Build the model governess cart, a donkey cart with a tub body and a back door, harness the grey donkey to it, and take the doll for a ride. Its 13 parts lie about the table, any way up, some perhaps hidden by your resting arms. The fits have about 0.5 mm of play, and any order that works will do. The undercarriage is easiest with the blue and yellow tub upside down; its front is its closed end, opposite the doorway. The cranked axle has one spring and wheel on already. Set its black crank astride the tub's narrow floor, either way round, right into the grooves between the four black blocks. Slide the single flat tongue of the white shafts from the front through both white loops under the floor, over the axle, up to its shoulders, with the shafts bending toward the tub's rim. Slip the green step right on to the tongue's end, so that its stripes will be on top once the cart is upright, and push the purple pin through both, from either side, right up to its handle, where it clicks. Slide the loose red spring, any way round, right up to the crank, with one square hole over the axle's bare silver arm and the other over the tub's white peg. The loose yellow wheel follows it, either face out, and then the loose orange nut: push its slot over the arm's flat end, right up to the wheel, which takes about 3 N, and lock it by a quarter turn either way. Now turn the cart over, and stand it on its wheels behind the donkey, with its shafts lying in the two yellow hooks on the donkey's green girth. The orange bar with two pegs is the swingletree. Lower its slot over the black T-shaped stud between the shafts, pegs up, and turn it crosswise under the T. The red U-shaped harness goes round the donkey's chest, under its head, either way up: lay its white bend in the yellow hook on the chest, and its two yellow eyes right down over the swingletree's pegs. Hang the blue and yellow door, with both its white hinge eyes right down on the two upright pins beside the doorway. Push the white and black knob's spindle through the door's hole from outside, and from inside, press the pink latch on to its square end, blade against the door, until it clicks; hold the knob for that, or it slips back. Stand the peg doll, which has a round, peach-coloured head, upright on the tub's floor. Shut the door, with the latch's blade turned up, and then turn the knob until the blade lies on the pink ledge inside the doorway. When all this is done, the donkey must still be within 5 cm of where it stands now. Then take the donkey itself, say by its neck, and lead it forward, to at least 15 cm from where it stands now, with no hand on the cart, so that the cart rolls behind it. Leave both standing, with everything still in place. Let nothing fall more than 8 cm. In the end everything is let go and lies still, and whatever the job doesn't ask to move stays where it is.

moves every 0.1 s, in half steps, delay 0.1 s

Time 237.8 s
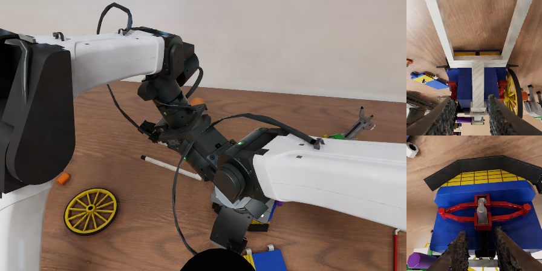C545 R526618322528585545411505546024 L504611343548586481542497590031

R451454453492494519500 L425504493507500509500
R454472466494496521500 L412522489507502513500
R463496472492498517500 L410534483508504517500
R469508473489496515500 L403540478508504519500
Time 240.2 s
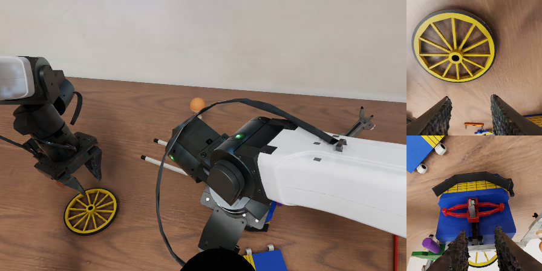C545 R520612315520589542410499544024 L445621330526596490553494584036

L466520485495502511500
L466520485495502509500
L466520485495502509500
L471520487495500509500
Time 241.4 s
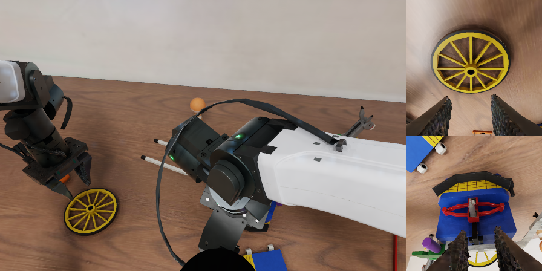C545 R520612315520588542410499544024 L439623328522597489555497583036

L498504498
hold
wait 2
L506520499498500498500
L512540497
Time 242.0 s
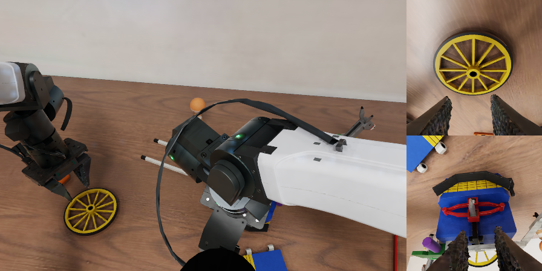C545 R520612315520588542410499544024 L439624328521597489555498583036

L513548493494500497500
L515550488492500497500
L513532493494500497500
L513524493494500497500
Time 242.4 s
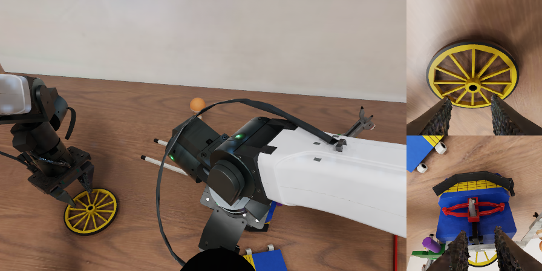C545 R520612315520588542410499544024 L439630327521597489555498584036

L516520496
L516524494
L517524492
L520524494
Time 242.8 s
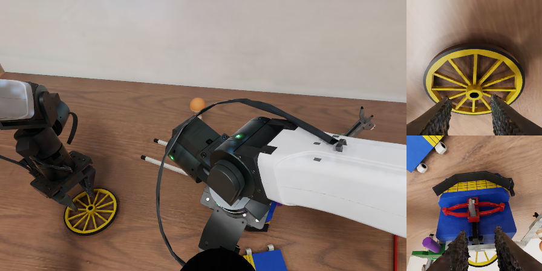C545 R520612315520588542410499544024 L439633327521597488554498584036

L520524494
L518520494
L517518492
L520520494
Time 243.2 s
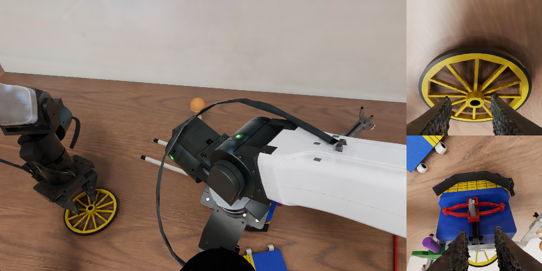C545 R520612315520588542410499544024 L439635326521597488554499584036

L520518494
L518516494
L516510496
L516508496
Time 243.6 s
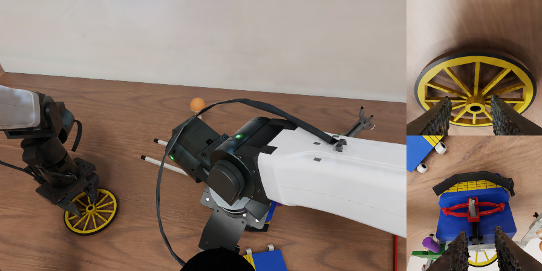C545 R520612315520588542410499544024 L440637326521597488554499584036

L516506496
L516506496
L512506497498502498470
L508504497500502498470
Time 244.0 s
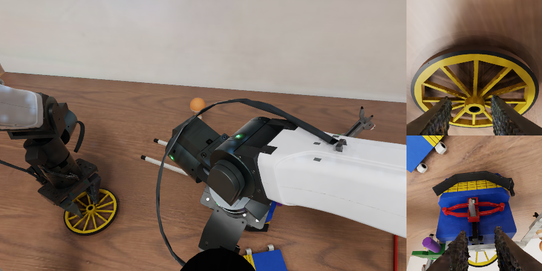C545 R520612315520588542410499544024 L441638326521597487555500584028

L506502499500500498487
L506502497500500498487
L506502497500500498487
L504502498
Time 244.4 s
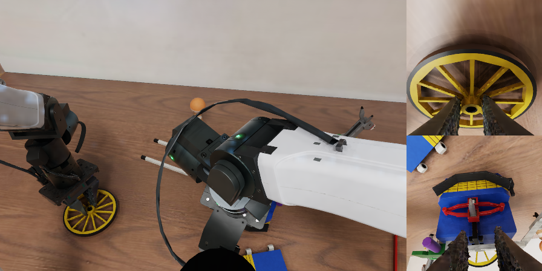C545 R520612315520588542410499544024 L441638326521597487555500584019

L504502498
L504502498
L504502498
L504502498
L504502498
L504502498
L504502498
R507484525495524511477 L504484498
R513466551490548521477 L504468498
R504468560489560529495 L504444502
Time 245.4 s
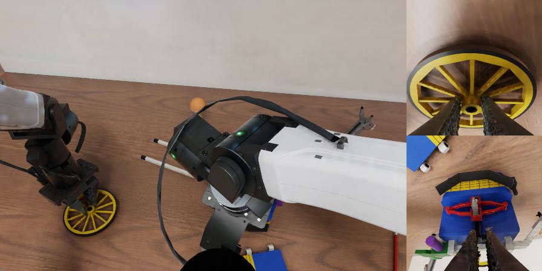C545 R521611315521589541411500545006 L441638326521597487554500584019

R489484551491562535500 L501422514506500499490
R485502532485564536500 L515414527525512508490
R487504529484570538500 L531420527540524514490
R485504534484578542500 L538440514540528518490
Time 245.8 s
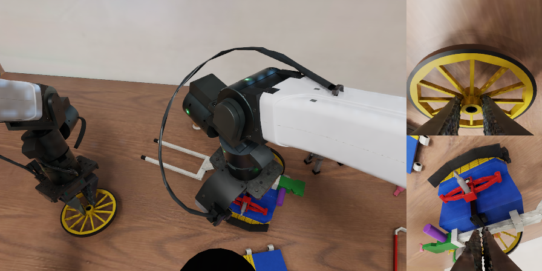C545 R524607324522593528432494573000 L444630323521596484558501582019

R483504536484584544500 L530464501534524521490
R483504536484590542500 L525482493530524523490
R483506536482594540500 L527484493531526527490
R482504538480596538500 L532480495537528526490
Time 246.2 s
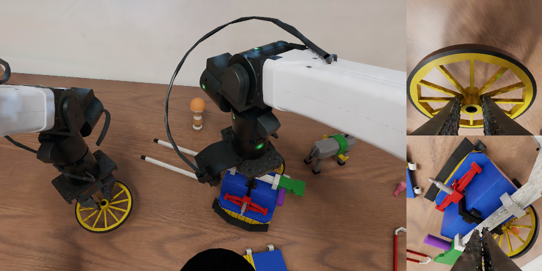C545 R526606330515598514468491595000 L453626322513599498572492569019

R482504538480598538500 L534480497541528528490
R479504528485572530500 L536480496545526526490
R477504514490544521500 L536482496547524523490
R477502506493522515500 L534482499548522519490
